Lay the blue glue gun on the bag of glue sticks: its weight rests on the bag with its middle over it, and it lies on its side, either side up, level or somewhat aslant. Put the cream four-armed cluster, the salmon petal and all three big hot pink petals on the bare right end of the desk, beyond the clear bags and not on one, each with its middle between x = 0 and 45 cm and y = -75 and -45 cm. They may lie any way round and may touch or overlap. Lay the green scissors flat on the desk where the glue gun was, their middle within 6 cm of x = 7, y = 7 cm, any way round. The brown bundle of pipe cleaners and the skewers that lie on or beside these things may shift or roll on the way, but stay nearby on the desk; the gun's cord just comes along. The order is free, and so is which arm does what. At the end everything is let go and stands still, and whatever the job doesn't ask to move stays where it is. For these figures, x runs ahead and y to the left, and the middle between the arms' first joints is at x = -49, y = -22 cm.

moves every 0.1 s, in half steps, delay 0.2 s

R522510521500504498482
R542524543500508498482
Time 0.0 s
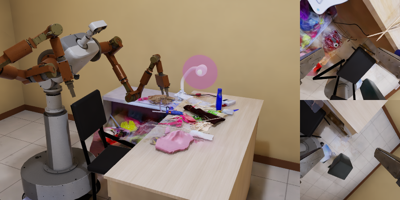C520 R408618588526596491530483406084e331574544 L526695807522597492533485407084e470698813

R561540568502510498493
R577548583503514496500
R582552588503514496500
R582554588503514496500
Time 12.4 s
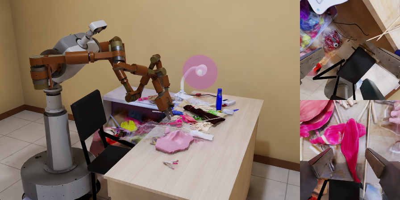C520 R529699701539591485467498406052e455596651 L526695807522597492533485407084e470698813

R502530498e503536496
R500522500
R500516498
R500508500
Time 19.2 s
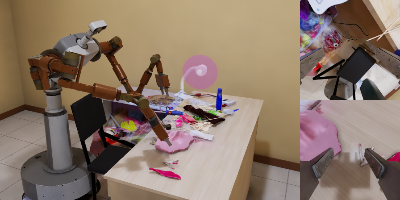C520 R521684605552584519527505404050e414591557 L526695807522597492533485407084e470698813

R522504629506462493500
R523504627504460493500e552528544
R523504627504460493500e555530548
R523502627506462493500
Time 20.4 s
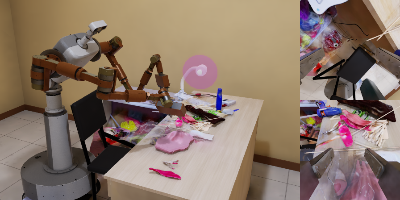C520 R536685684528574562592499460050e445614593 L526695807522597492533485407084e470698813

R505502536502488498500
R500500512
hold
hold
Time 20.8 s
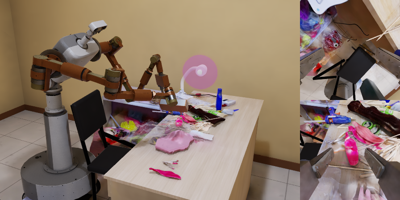C520 R537685694522572566595498470050e449618604 L526695807522597492533485407084e470698813

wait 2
R505524505502502498500
R510548510505502497500
R509562514507502497500
R510566519509502498500
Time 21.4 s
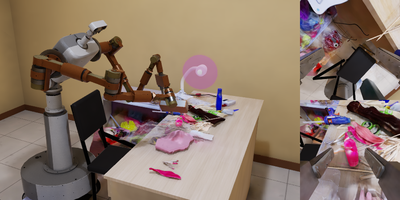C520 R538690694524571567595497469050e449622605 L526695807522597492533485407084e470698813

R509556516506502499500
R505546513
R502536511
R502530511
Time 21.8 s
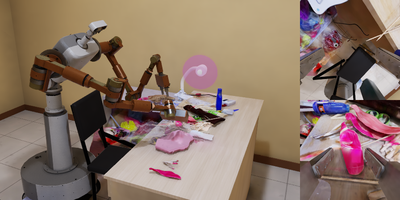C520 R540702697525568569595498468050e449631610 L526695807522597492533485407084e470698813

R503520507
R501516504
R500506502500500500494
R500502500500498500494
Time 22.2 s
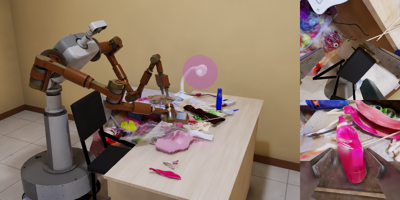C520 R541705699525567570594498467050e449634613 L526695807522597492533485407084e470698813

R500502500500498500488
R500502500500500500488
R500500500498500498488
R500500498498500498488
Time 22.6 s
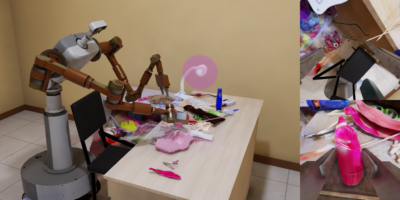C520 R541705699525567570595499468035e449634614 L526695807522597492533485407084e470698813

R500502498500500500488
R500502500500500500488
R500500500500500500494
R500500500500500500494
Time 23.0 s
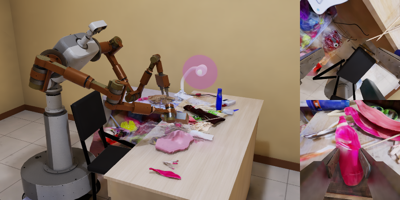C520 R540705700525567570595498468029e449634614 L526695807522597492533485407084e470698813

R500502498498500500494
R495486483498500498504
R490470467
R491450463500504500500
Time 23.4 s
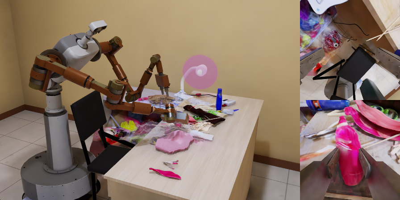C520 R540705699525567570595497468029e449633611 L526695807522597492533485407084e470698813

R492434470500508500500
R495420466500514500500
R496412460502520500500
R505430427502524500500
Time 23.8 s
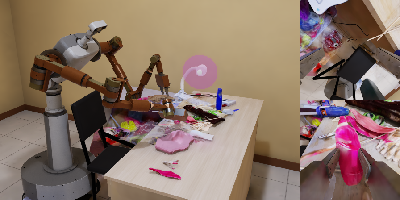C520 R538693692528567568593499463029e446625599 L526695807522597492533485407084e470698813

R511454400500528500500
R515478379500530500500
R516494373502526500500
R519498371502526502500
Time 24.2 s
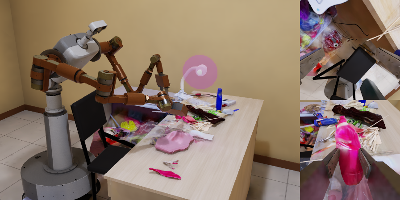C520 R540681673541567562584499445029e440616585 L526695807522597492533485407084e470698813

R519498369502528502500
R519498371502528502500
R519498371502528502500
R518498373502526500500
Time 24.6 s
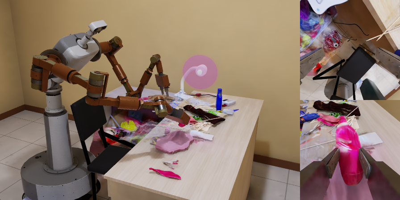C520 R543682646551567554571502430029e432614573 L526695807522597492533485407084e470698813

R519500371500526500500
R517502371500528502500e473486472
R519498371502528502500
R518502375502528500500
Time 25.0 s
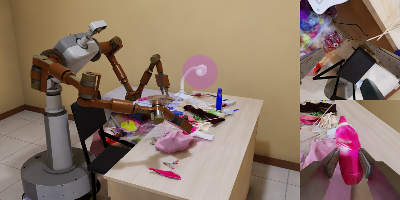C520 R547682619560567543556503417029e426612566 L526695807522597492533485407084e470698813

R515510377502528500500
R511530398502524502500
R505548419502522502500
R499560445502520502500
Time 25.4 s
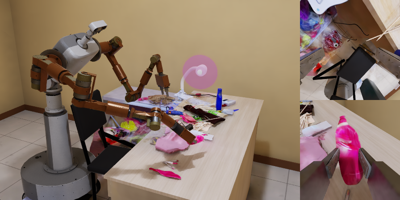C520 R551683596567567532541504409029e422612563 L526695807522597492533485407084e470698813

R496568458502520502500
R497554473500512500500
R499540485
R499534494
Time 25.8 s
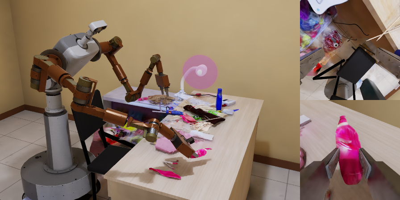C520 R551695585570568523527505404029e421617562 L526695807522597492533485407084e470698813

R498534498
R498520500502502500523
R500506502502502500523
R500500500500500500509
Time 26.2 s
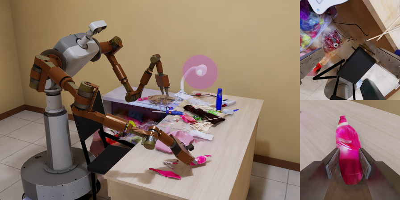C520 R551703583570568523526505404042e422622564 L526695807522597492533485407084e470698813

hold
hold
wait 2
R492476498 L497496473504502491470
R487454495 L493492445508504481470
